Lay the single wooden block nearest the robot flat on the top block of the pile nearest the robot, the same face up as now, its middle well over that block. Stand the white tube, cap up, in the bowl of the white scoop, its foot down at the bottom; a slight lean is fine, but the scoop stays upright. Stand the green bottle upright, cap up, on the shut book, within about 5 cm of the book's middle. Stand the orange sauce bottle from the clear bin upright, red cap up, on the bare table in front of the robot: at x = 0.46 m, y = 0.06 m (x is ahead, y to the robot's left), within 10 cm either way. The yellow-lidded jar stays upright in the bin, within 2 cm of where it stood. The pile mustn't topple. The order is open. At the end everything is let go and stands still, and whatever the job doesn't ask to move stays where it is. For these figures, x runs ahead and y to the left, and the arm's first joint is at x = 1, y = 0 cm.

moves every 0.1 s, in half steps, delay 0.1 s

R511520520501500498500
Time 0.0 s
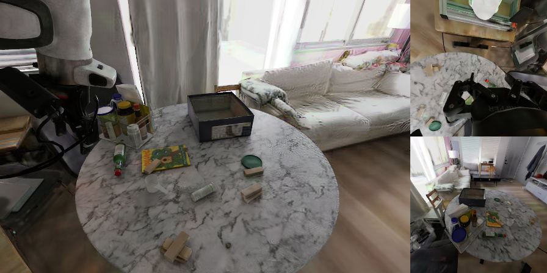C535 R422577345473596496416479551088e362475265

R521540540501500496500
R533558558502500494500
R527550550
R529554555499500496492
R533552562502500494492
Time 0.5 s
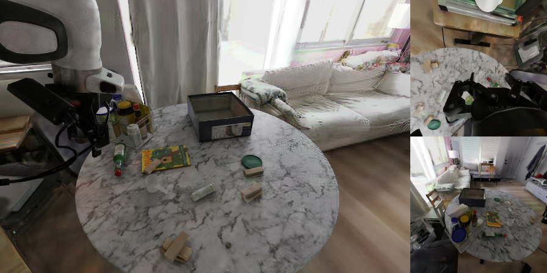C535 R425584351476597496415481550087e366474270

R539556572502500494495
R532542560
R533544562501502496500
R538548568502502494500
R540556575504502493500
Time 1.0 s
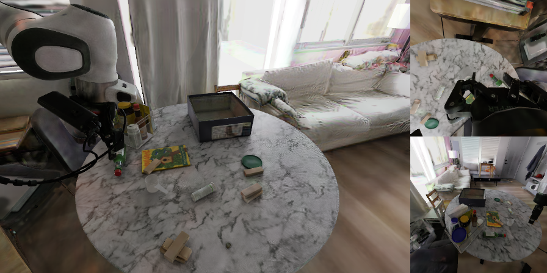C535 R430594359480598496415484550081e373474281

R532544562
R533548562501502496492
R536550567501502496492
R540556575502502494494
R543562580502502492500
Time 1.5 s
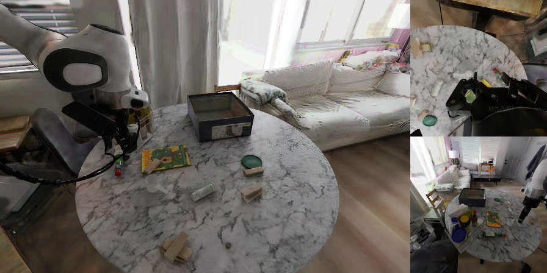C535 R435603369484599497414487549073e379477293

R544568582502502492500
R538558574502502494500
R538558574502502492492
R540558575505502491492
R530540559504504493495
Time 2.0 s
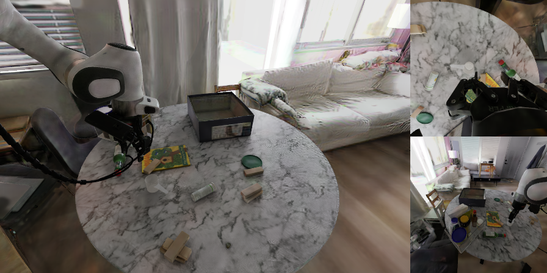C535 R442615380489599497413492548067e385482306

R529540557504504493500
R528536554502504492500
R523528547504504493500
R522528544502502492493
R521526540502502492493
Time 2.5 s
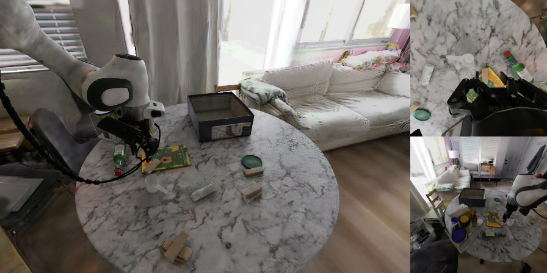C535 R445622387493600498412495548065e389486314

R522522538502502492493
R520516531502502494500
R519514527502502494500
R519512527502502492500
R517512526502502492500
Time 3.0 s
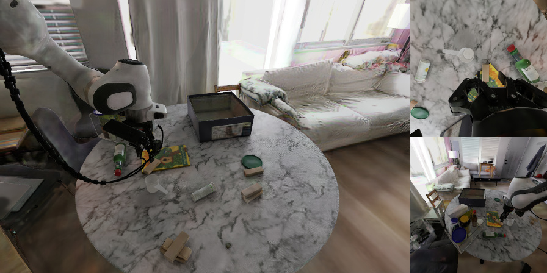C535 R447626391495600499412496548057e391489318

R518512524500502492500
R518512524500502492500
R516510522500502494500
R516506517
R515502513
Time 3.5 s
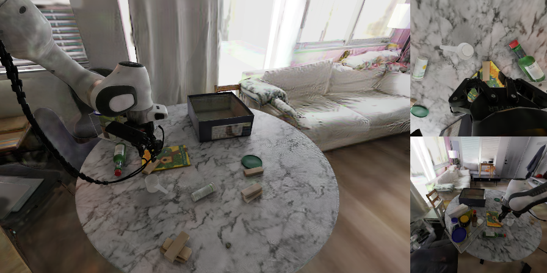C535 R448628394498600500412498548057e391491320

R514500510
R512498508
R510500507
R507500504
R504502501
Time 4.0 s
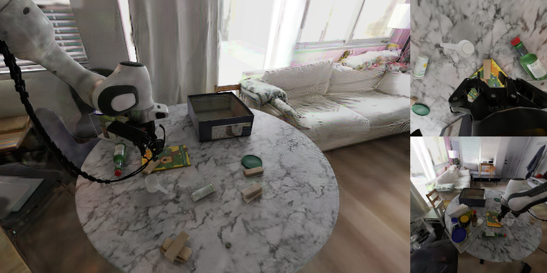C535 R450628395499600500413499549057e392492321

hold
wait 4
R500518500500492500500
R498532501500486500500
R498536501500486500500
R498540501502488501500
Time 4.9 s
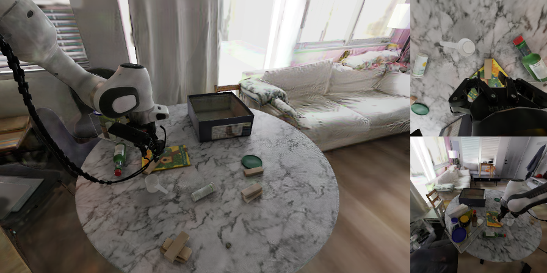C535 R450630396500600499412500547057e392493322

R498536501502492501500
R498532501501492502500
R498524501501494502500
R497520503501494502500
R499518504
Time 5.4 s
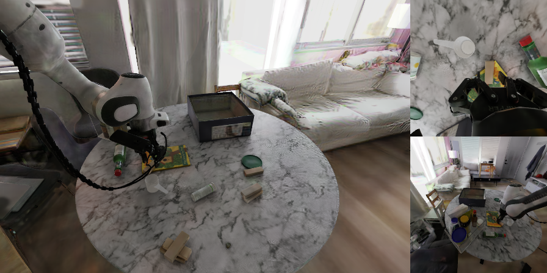C535 R450637395501600499411501545057e394496325

R499518504
R499520504
R499516504
R499510504
R499506504
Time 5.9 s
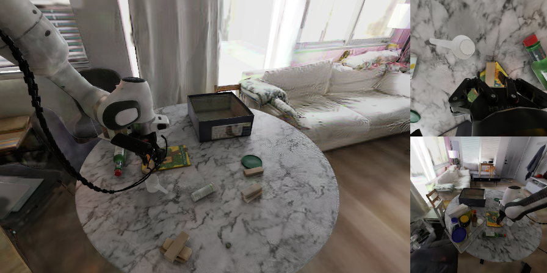C535 R450640395501600499411501545057e394497327

R499502504
R497500503
R497500503501498502460
R495500503501500502460
R495500503502500501460
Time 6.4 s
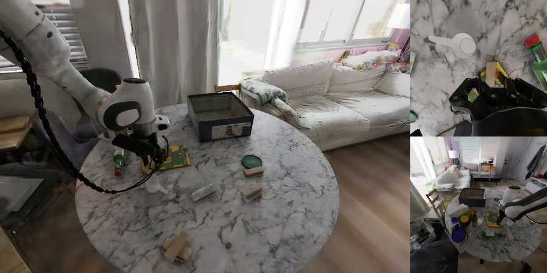C535 R450640396500600499410500543049e395498327

R498500501500500500460
R498500499500500500466
R499500498500502500475
R499502498500502500475
R499502498500500500475
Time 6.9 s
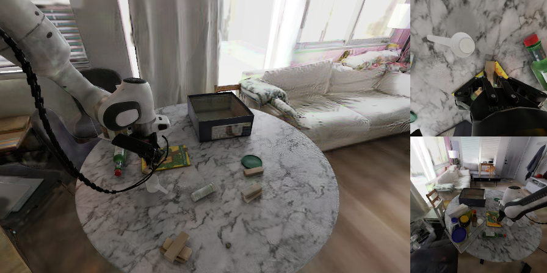C535 R450640396500600500410500543025e395497326

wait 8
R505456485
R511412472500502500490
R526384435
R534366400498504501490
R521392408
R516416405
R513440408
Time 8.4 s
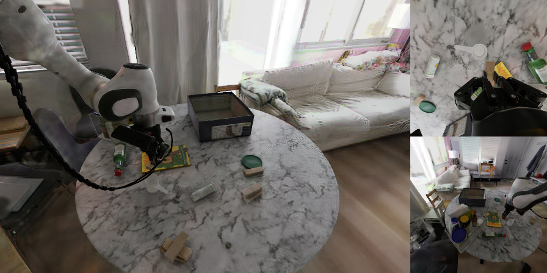C535 R457626387501600502411500545025e393490317

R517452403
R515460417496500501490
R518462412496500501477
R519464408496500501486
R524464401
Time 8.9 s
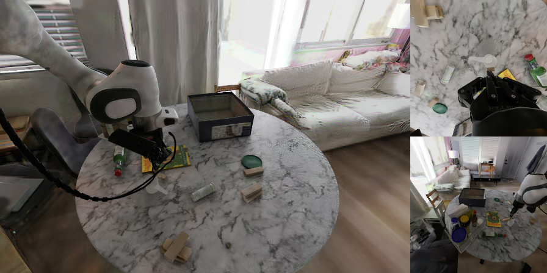C535 R461621374500600502411499546002e391485310

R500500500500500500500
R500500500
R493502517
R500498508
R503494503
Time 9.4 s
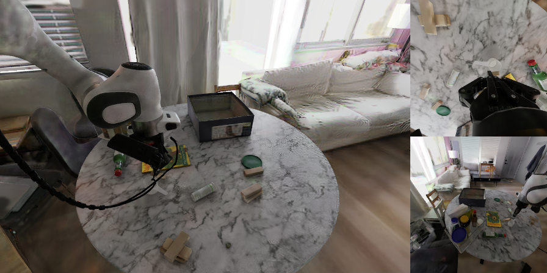C535 R463622368500600501411499545000e392484307

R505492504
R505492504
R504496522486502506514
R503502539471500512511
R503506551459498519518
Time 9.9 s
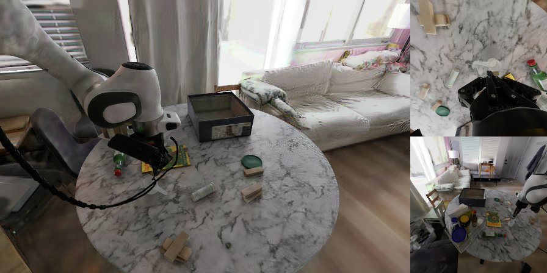C535 R462622369498600500411499545008e392485309

R509510559451496519509
R515516555446496519519
R519518548447498517510
R524514532459500511509
R525510526460500509511
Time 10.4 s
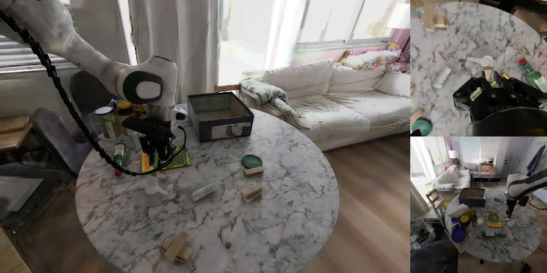C535 R460623378484596475409496542032e398495322

R524504518462498507510
R521498519462498507510
R520496517470500503500
R518496516468500503511
R517494513467500505511
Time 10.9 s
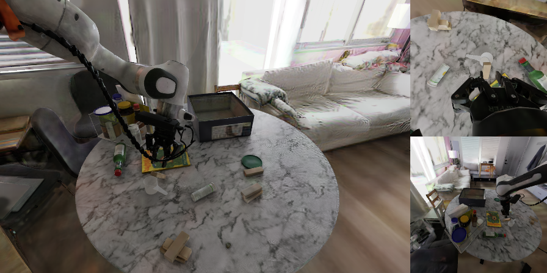C535 R460625382477589459409495541044e403508333

R516492515463498506508
R519492514468498503500
R520494510475500499500
R519494506483502495500
R517488499487502494500
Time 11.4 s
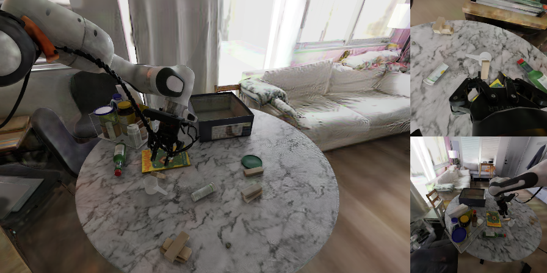C535 R460626385473581448408495539054e407521339

R516482494488502492500
R515480492490502493500
R510484495492502493500
R505492497495502496500
hold
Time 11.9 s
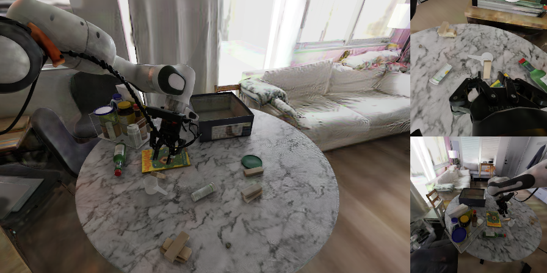C535 R463625385475579444408499540054e407524340

hold
hold
hold
hold
hold
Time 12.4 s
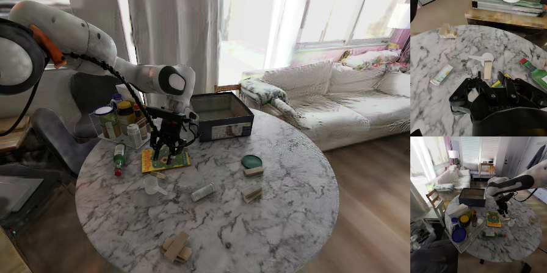C535 R463625385475579443409500540054e408525340

hold
R492514491502498501500
R488528484502496501500
R487530481
R487536479
R489534482
R491530483
R492522485
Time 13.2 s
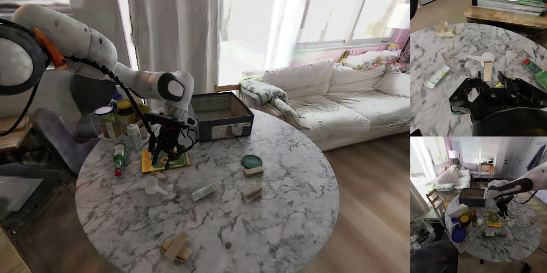C535 R461630383475578443408500540054e407525340

R493518488
R493518488
R493518488
R493520488
R495516488
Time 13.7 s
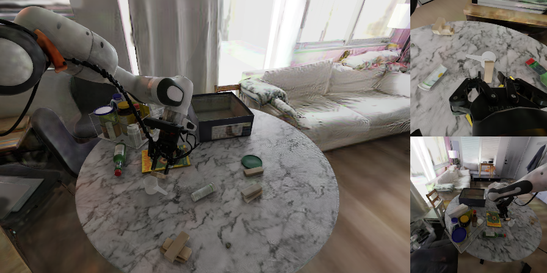C535 R460634381475578443408500540054e407525341

R495510490
R496506493
R497504495
R497502495
R497502495502496499460
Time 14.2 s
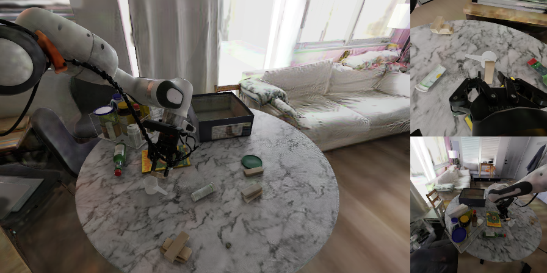C535 R460635380475578443408500539054e407524340

R496500493502496499460
R494496492500498500460
R493494494500498500460
R497494497500498500470
R501498498500498500476
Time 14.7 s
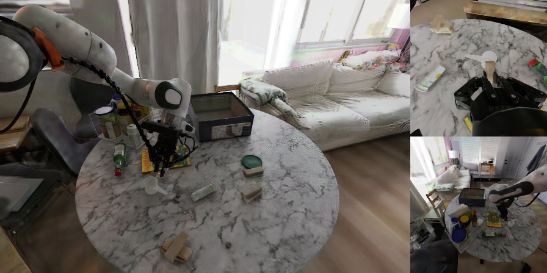C535 R459636380476579443408500539025e407523340

R502500499500500500476
R502502499500500500476
R504502499
R504502499
hold
hold
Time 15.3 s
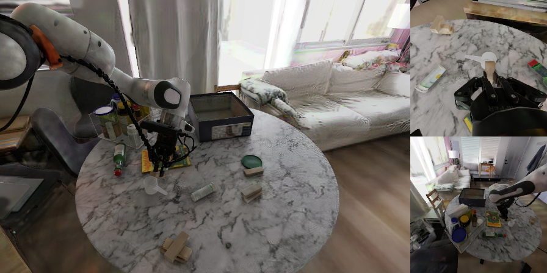C535 R459635380477579443408500538025e406522340

hold
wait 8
R505458491505500497490
R508416480510502495490
R517394443519504491490
R521386408529506488490
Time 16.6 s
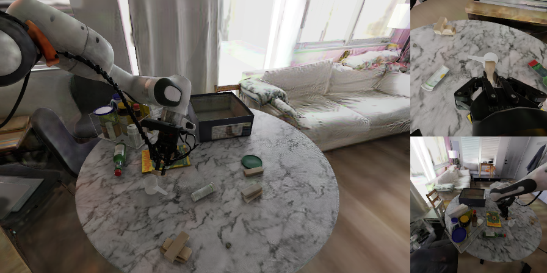C535 R462631379478581445408501538025e406518338

R516410386529506488490
R506436375528506490490
R499460379526504491490
R487478411518502495490
R489486417517502493490
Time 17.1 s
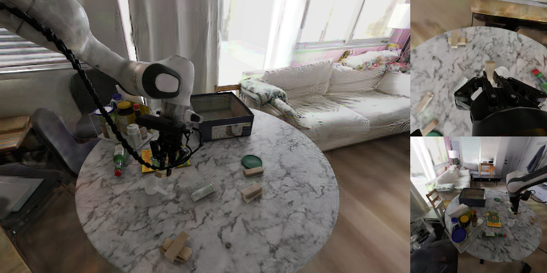C535 R470618363483590460410502543025e401498323

R498490418519502491490
R506492410522502490490
R510490398524502489490
R513490395527504487490
R504490411524502489490
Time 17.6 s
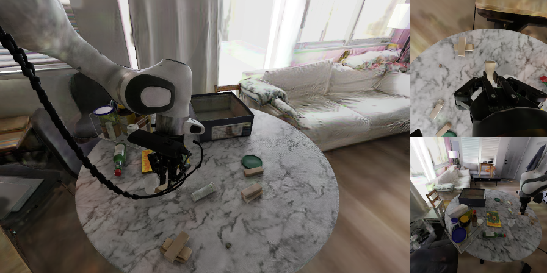C535 R474618348488595472411502545025e398489311

R502492417527504487490
R503496421531504486490
R496496444526504489490
R495500446528504490490
R495502455528504490490
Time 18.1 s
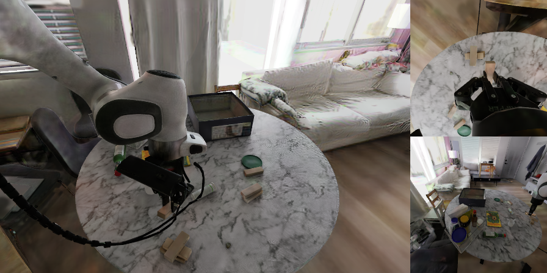C535 R479619332496599487412503547025e395483300

R494500463526504491490
R494502463524506490490
R497502470524504490490
R495502474524504490490
R494500477519504493490
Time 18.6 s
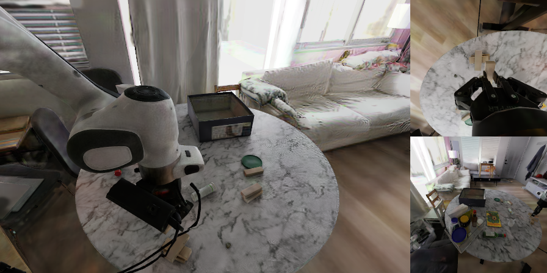C535 R481621325503600501413502550025e394481295

R495498482517504493490
R495496488517502493490
R495498490519502493490
R495498488519502493490
R496498486517502493490
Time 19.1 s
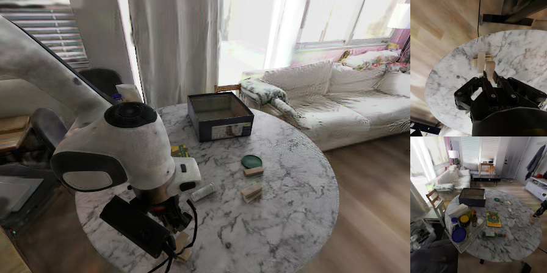C535 R482623321507599510414501551025e394481294

R497494491512502493490
R494492498509502497490
R493490504507500498490
R492490506
R493490504
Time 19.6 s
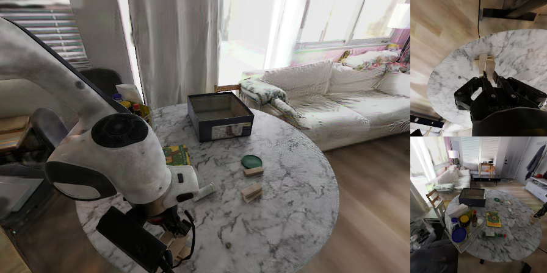C535 R482624320510598515415500552025e394481293

R493490504
R493490502
R496492501
R496496499
hold
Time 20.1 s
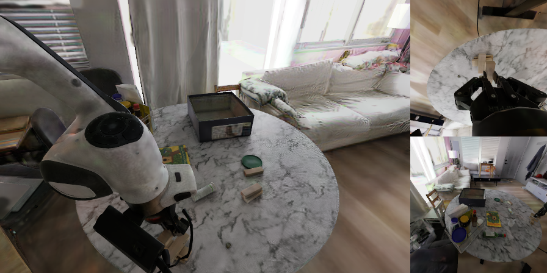C535 R481622320510598517415500552025e393480292

hold
hold
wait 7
R513512491
R522520484498502499490
R524520482
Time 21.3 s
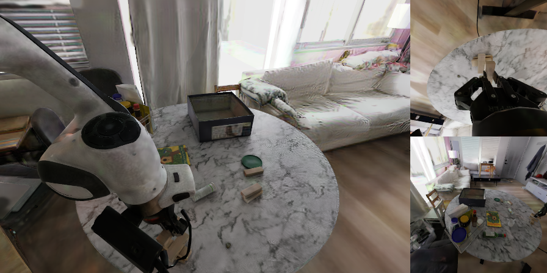C535 R481622320511598518415500552025e393480291

R526528483
R524530489
R523530492
R522526496
R519524499
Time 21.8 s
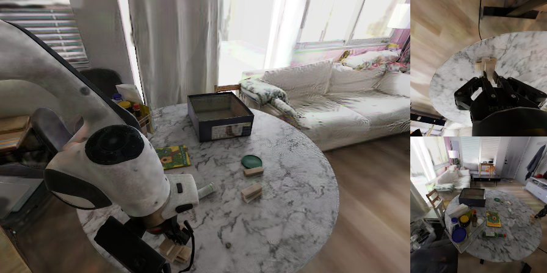C535 R483626316511598517415500553025e396481293

R516522501
R516524503
R514524502
R514520502
R514514502
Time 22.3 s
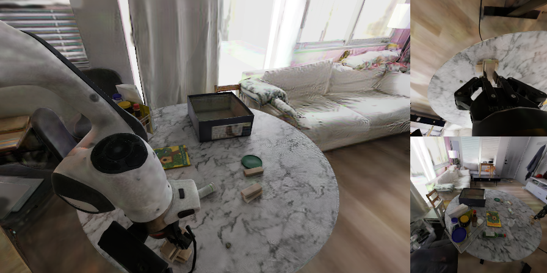C535 R483629316511598517415500553025e398483295

R514508502
R514506502
R513504504
R511504503
R508504502500502500526
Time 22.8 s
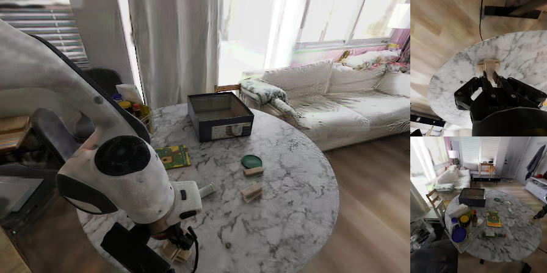C535 R485630316511598517415501553025e400484296

R502504501499502502526
R500502500499502502526
R498500499502502501524
R498498499502502501515
R498498501502500501505
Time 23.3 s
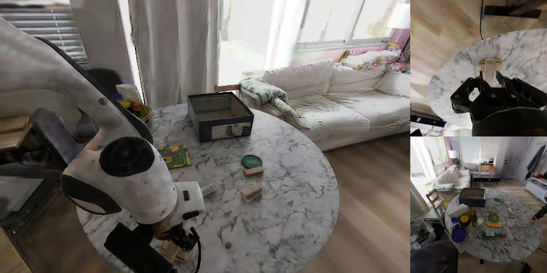C535 R486631316511598517415501553048e401484296

hold
R498498501
hold
hold
hold
hold
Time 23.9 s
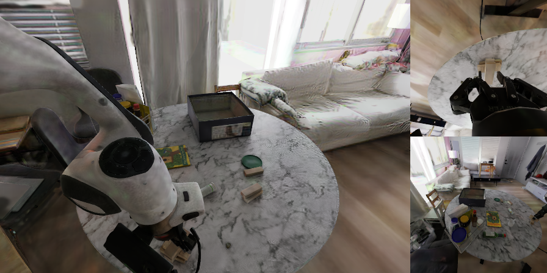C535 R486631316511598517415500553051e401484296

R498498501
R498498501
R498498501
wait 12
R510470524494504505500
R520440546491508508500
R531440570488512511500
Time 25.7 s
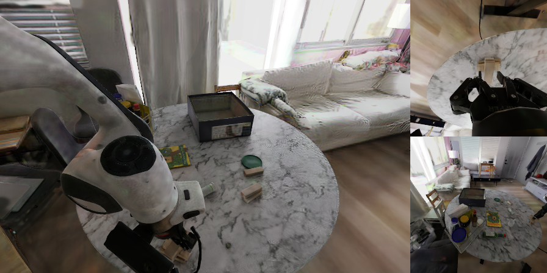C535 R486629318509598517415499553051e400484296

R537454584486516512500
R541476585483518514500
R535498557483514509500
R543514553481516509500
R548524556478516512500
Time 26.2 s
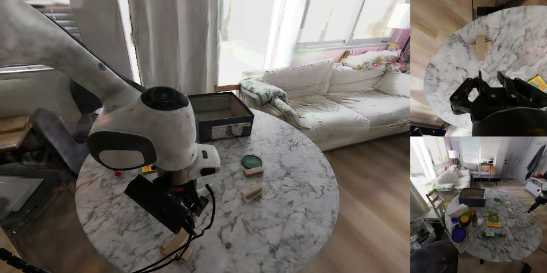C535 R490619333503599513419495559051e398484299

R555524567475518513500
R562526579473518513500
R565528582471520514500
R559530568474518511500
R559534566471520512500
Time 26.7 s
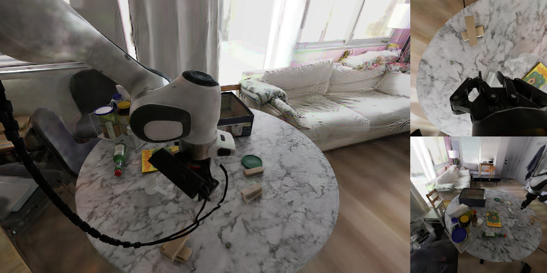C535 R495619347493600505426492566051e405491308

R560536564468520515500
R553534547472516510500
R555538548470516510500
R549542544470518510500
R543538536472516508500
